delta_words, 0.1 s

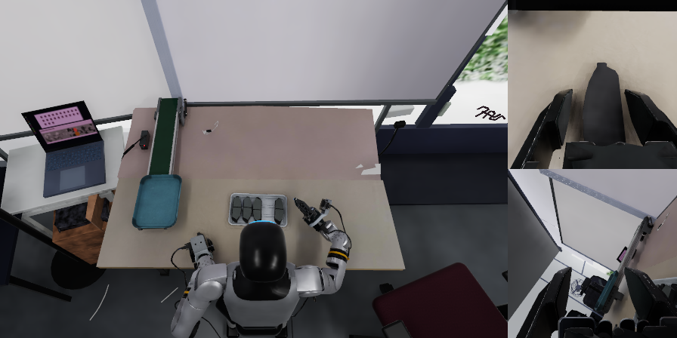R 152 1025 499, -68 -37 63, -1 86 50, 55. L -215 1170 390, -29 57 77, 94 1 35, 55. Camera 1189, 0 85 53, 100 1 0

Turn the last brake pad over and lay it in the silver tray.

R right 0 open 1 L right 3 down 3 near 1 tipnear 1 close 32
